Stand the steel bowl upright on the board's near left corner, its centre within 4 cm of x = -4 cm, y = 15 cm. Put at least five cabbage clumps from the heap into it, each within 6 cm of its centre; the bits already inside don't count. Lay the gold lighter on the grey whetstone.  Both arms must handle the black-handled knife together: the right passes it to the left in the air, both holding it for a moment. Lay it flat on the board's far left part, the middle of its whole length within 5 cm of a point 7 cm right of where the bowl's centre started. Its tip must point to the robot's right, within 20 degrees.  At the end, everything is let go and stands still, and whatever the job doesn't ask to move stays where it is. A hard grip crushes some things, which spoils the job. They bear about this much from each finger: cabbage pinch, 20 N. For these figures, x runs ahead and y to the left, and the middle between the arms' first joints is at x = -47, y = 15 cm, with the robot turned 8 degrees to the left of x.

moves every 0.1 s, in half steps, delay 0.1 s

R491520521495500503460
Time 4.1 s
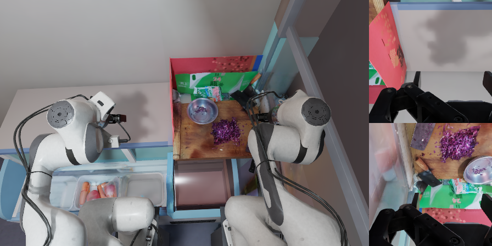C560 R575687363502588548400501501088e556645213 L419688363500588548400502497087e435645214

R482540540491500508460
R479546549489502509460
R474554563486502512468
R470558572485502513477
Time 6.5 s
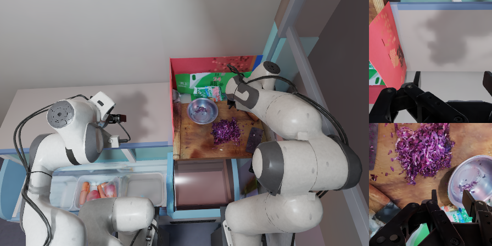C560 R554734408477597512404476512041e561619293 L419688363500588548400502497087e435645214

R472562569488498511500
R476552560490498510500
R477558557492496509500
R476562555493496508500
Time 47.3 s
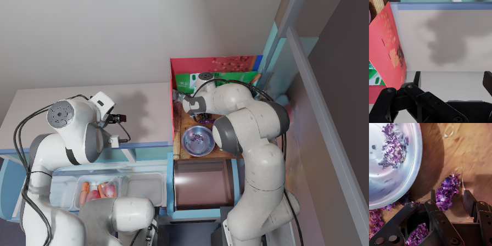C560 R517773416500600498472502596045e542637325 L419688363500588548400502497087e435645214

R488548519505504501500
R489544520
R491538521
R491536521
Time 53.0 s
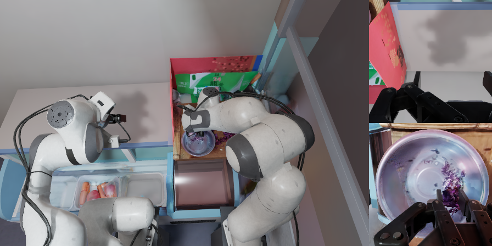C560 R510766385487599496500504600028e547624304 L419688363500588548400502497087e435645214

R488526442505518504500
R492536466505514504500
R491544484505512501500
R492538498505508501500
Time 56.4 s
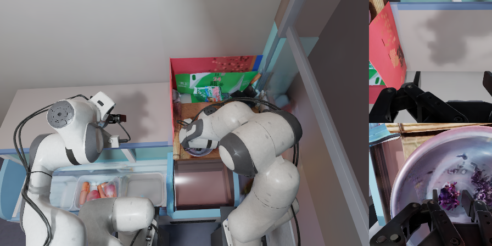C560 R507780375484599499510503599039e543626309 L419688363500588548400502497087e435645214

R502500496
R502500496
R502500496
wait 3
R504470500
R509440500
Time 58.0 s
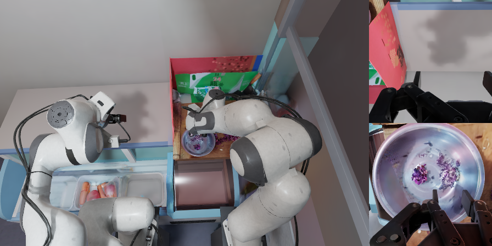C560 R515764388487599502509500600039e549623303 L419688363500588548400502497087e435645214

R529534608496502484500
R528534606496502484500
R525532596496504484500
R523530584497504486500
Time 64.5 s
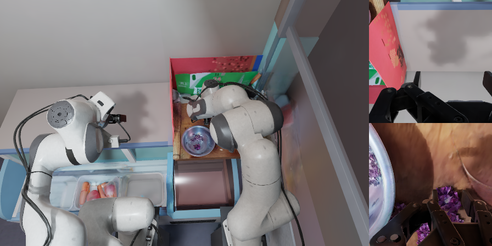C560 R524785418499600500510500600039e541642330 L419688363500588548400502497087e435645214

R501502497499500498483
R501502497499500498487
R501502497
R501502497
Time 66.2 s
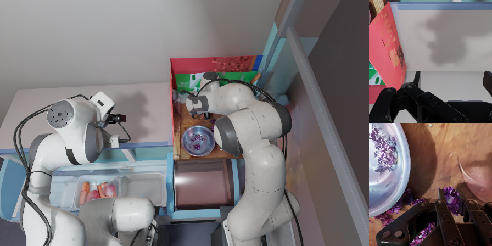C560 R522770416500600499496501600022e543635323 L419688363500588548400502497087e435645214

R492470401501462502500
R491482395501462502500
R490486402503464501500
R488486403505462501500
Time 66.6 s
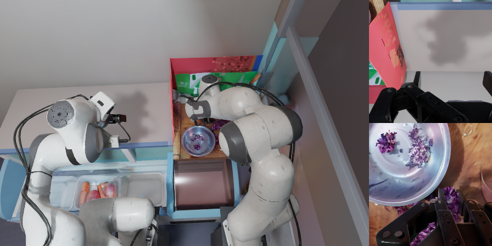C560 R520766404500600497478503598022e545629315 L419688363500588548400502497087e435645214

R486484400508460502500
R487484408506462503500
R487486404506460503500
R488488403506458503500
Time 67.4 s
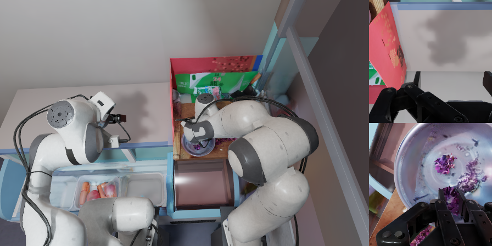C560 R516768379501600497447503585022e548623302 L419688363500588548400502497087e435645214

R500528475506486503500
R499528489506490503500
R497526499506492503500
R497526502505494501500
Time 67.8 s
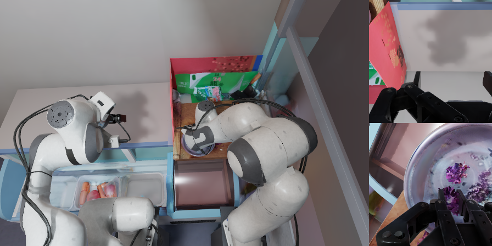C560 R516773374501600498443502582022e547623302 L419688363500588548400502497087e435645214

R498526504505496501500
R496524505505496501500
R496522505505496501500
R496520505505496501500
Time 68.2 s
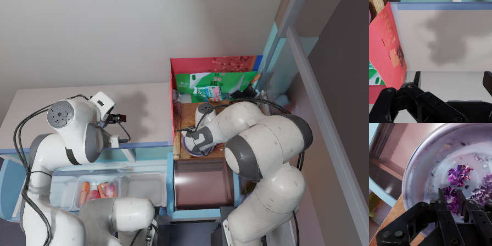C560 R516776374501600498443502582022e546624305 L419688363500588548400502497087e435645214

R494518506505496501500
R494512506504496502500
R494506506504496502500
R493502508506496503500
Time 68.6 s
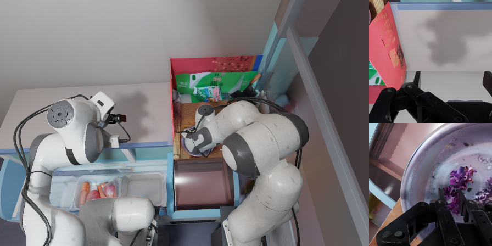C560 R516779374501600498442503582022e545625307 L419688363500588548400502497087e435645214

R494498510506496503500
R493498508506496503500
R495498507504496502500
R498500504
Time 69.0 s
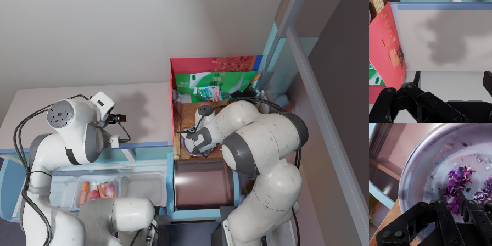C560 R516779374501600499442501581022e545625307 L419688363500588548400502497087e435645214

hold
hold
hold
hold
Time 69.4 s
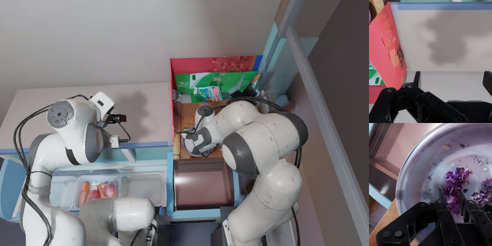C560 R515779375500600500441500581022e545625307 L419688363500588548400502497087e435645214

hold
hold
hold
hold
R500498500500500500512
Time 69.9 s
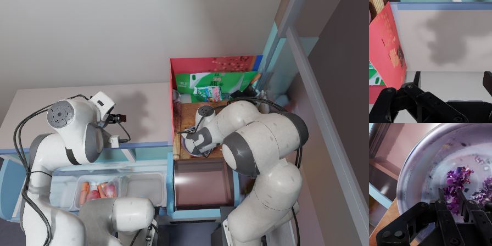C560 R516779375500600500441500581022e545625308 L419688363500588548400502497087e435645214

R500498500500500500512
R500498500500500500508
hold
hold
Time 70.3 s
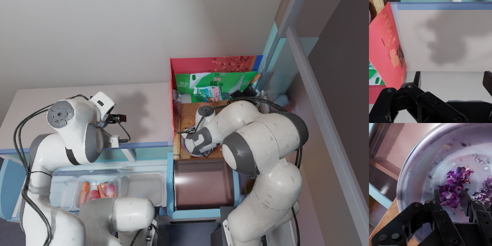C560 R516779375500600500441500581034e545625307 L419688363500588548400502497087e435645214

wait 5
R500468500
R500438500
R517416525
R533406546500498500500
R548432567499496498506
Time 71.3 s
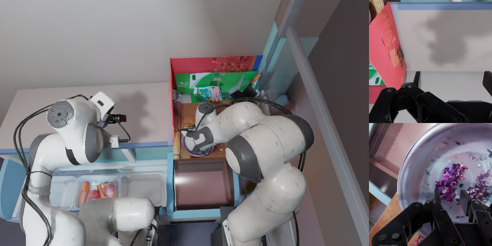C560 R516773377499600501441499581034e547624304 L419688363500588548400502497087e435645214

R557464580499496498506
R556494581
R554514582495496499500
R546524580494496497500
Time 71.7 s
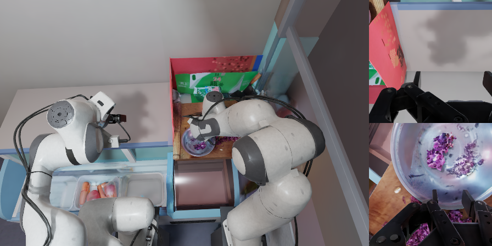C560 R524765387499600503439497580040e551622302 L419688363500588548400502497087e435645214

R538526575492496498500
R528526565493498499500
R520522555493498499500
R515518547493498499500
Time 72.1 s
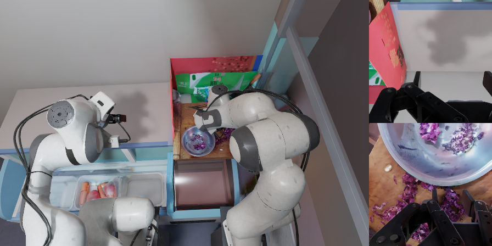C560 R531767397500600502438498578040e551625309 L419688363500588548400502497087e435645214

R510516538
R509514532
R506512527
R507512524
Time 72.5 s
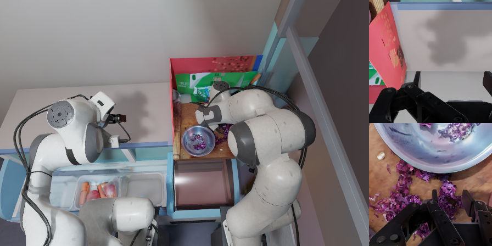C560 R533768402500600502437499577040e551627313 L419688363500588548400502497087e435645214

R506512522
R506512522
R503512517
R501512513
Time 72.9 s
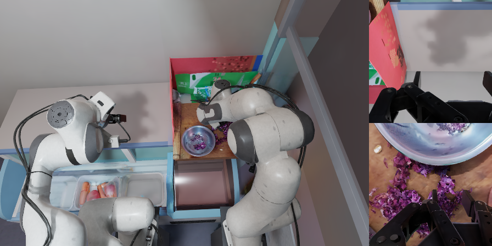C560 R535769405501600502437499577040e551628314 L419688363500588548400502497087e435645214

R496510509
R494510506
R494508506
R495508503
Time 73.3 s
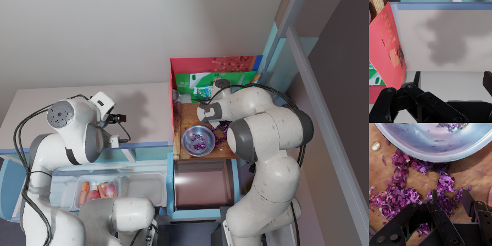C560 R535769405501600502437499577040e551629315 L419688363500588548400502497087e435645214

R496508505
R496506505
R498504504
hold
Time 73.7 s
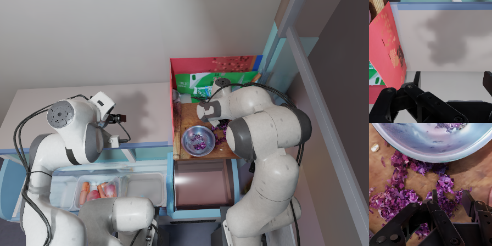C560 R535770406500600499437500578040e550629317 L419688363500588548400502497087e435645214

hold
R498498497
R500498496
R501498497
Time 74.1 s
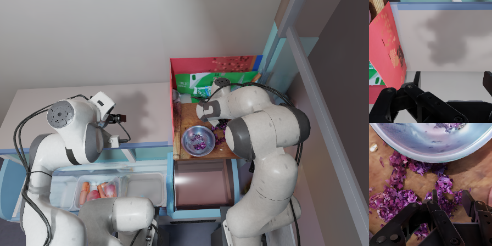C560 R534770406500600499437501578040e550630317 L419688363500588548400502497087e435645214

R501498497
R501498497
R501498497
R501498497
R501522497
R501540497
R502552499
R499558503
R499556505
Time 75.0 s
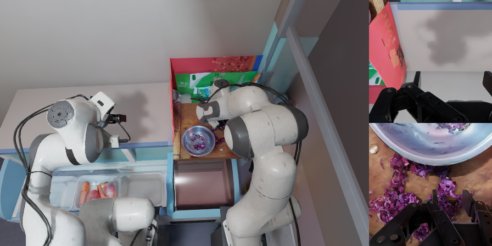C560 R535774405500600498437502578040e549631319 L419688363500588548400502497087e435645214

R498548508
R496540509505498501500
R494528510505498501500
R494524510505498501500
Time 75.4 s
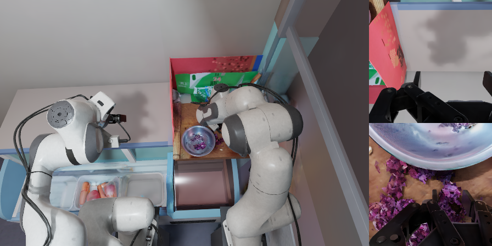C560 R535780405501600498438502578040e548634323 L419688363500588548400502497087e435645214

R494524510
R494524510
R494528510
R493522508
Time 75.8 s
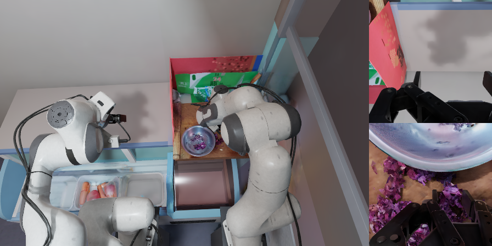C560 R535782405501600498437502578040e548635324 L419688363500588548400502497087e435645214

R492518509
R493512511
R493508511
R493508511
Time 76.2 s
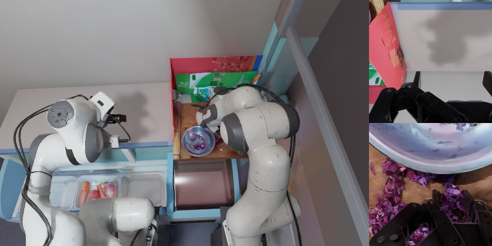C560 R536784405501600498437502578040e547636325 L419688363500588548400502497087e435645214

R493508511
R493508508
R497506506
R499504505
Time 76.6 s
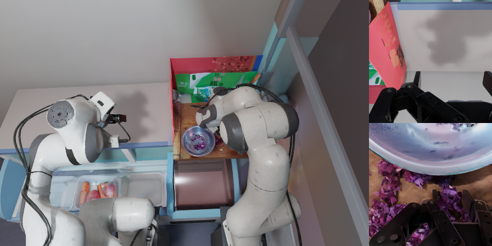C560 R534785406500600500437500578040e547636325 L419688363500588548400502497087e435645214

R500500504
hold
hold
hold
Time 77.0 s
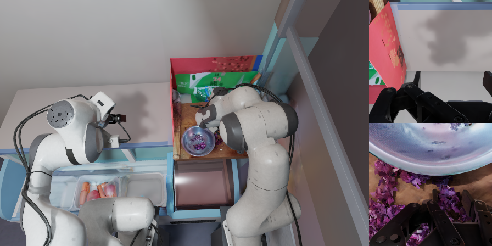C560 R534785406500600500437500578040e547636326 L419688363500588548400502497087e435645214

hold
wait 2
R501502497
hold
R501502497500500500483
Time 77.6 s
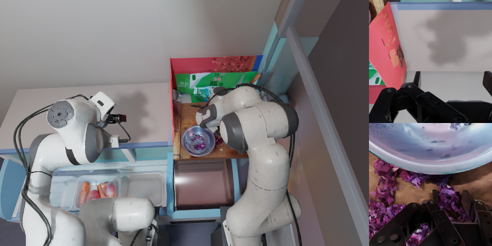C560 R534785406500600500437500578040e547636326 L419688363500588548400502497087e435645214

R501502497500500500483
R501502497500500500486
hold
hold
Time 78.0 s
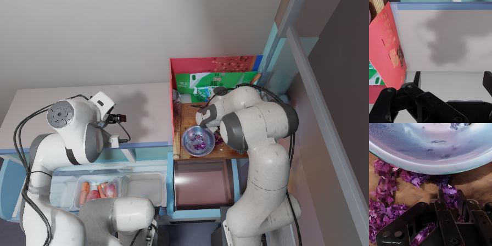C560 R534785406500600500437500578023e548636326 L419688363500588548400502497087e435645214

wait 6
R501468497
R500434496
R493396488
R489364476497498499500
R473378449497496499500
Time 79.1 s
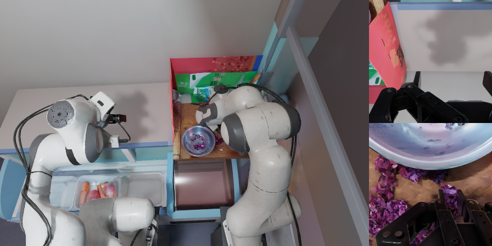C560 R534779408499600501437499578022e548634323 L419688363500588548400502497087e435645214

R459406424497494499500
R448438405498494497500
R462464418497498495500
R462480418497500495500
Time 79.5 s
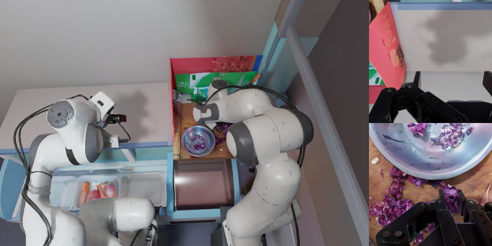C560 R526767399497600501434498575022e549627312 L419688363500588548400502497087e435645214

R462486421
R457490416499500494500
R465488435
R473506449
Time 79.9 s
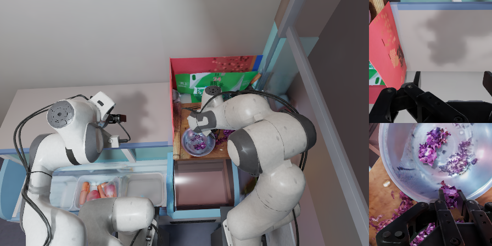C560 R520767390498600498433500574022e549625307 L419688363500588548400502497087e435645214

R483520462504502495500
R488532467504502495500
R492528477
R495530487
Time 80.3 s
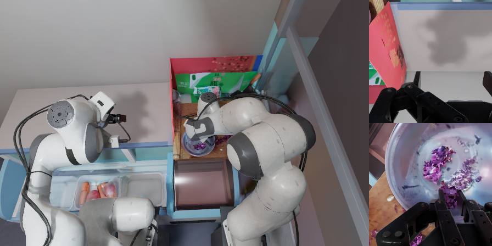C560 R517771384498600499432500573022e548624306 L419688363500588548400502497087e435645214

R497528495
R498528501
R498526501
R498524501
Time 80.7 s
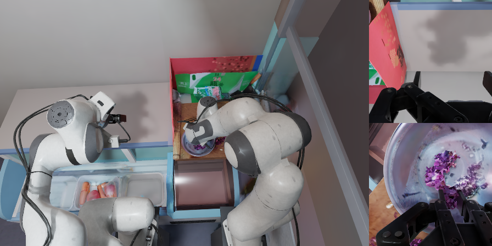C560 R517775383498600499432499573022e547626308 L419688363500588548400502497087e435645214

R498520501
R497518502
R498518504
R498512504
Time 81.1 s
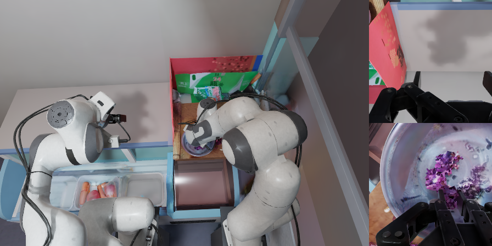C560 R517778383498600499432500573022e546627310 L419688363500588548400502497087e435645214

R496506505
R496502505
R496500505
R496498505
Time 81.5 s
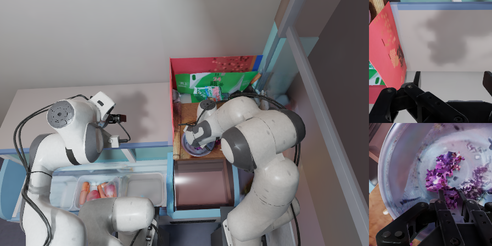C560 R517779383499600499432500573022e545627312 L419688363500588548400502497087e435645214

R496498505
R496498505
R498498504
R500500504
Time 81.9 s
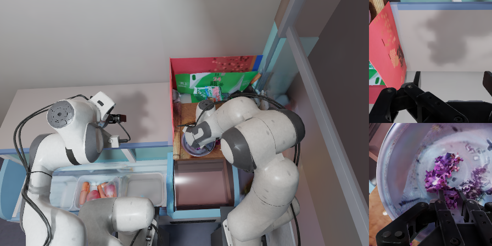C560 R516779383500600500432500574022e545627311 L419688363500588548400502497087e435645214

R505500504
R504500502
hold
hold
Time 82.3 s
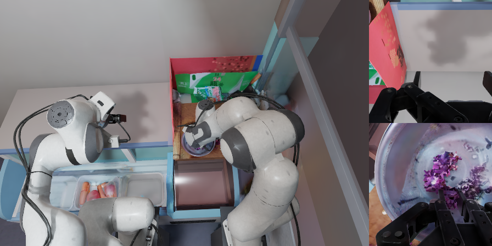C560 R516779383500600500433500574022e545627311 L419688363500588548400502497087e435645214

hold
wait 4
R502500499498500501511
R502500499498500501511
R502500499498500501508
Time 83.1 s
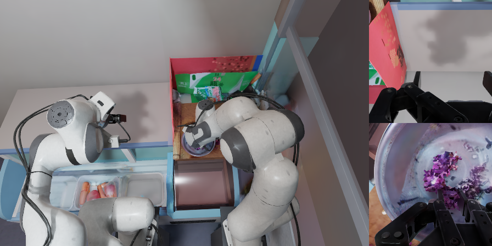C560 R516779383500600500433500574029e545627312 L419688363500588548400502497087e435645214

hold
hold
hold
hold
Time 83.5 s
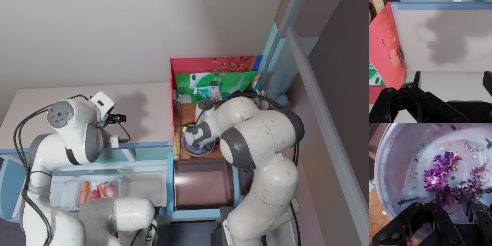C560 R516779383500600500433500574033e545628312 L419688363500588548400502497087e435645214

hold
hold
hold
R497468499
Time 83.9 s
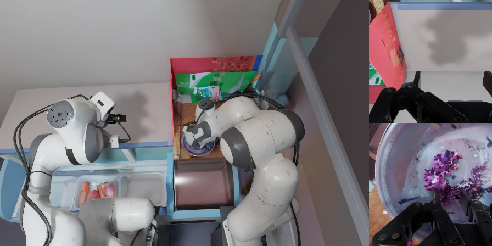C560 R517779383500600500433500575033e545627311 L419688363500588548400502497087e435645214

R497436499
R530416504
R563402506
R591426506503500501466
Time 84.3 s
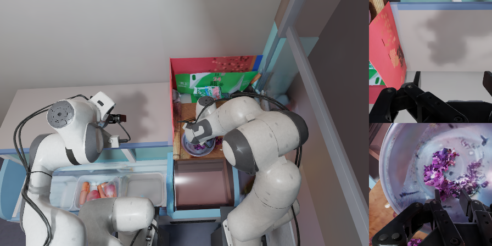C560 R518774385500600499433501574033e547626309 L419688363500588548400502497087e435645214

R605456502503500501466
R606484497503500501470
R602500493500500500480
R598504495503500501489
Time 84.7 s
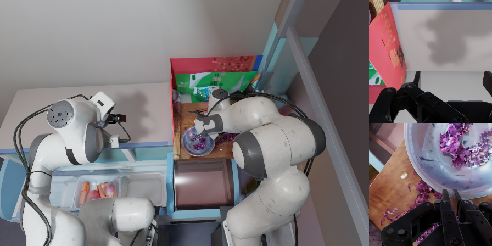C560 R532767388500600499433501574006e552623304 L419688363500588548400502497087e435645214

R596504498
R596504503
R595506506
R595506508
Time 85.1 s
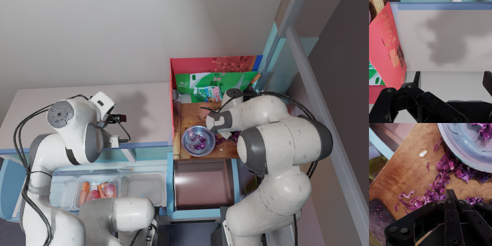C560 R548768388500600498433502574000e556623305 L419688363500588548400502497087e435645214

R578526508
R561544509
R542552508
R525556507
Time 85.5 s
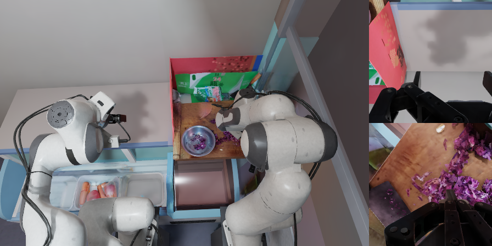C560 R560771389499600499433501575000e558624307 L419688363500588548400502497087e435645214

R512552509
R506544510
R502536512
R501528513
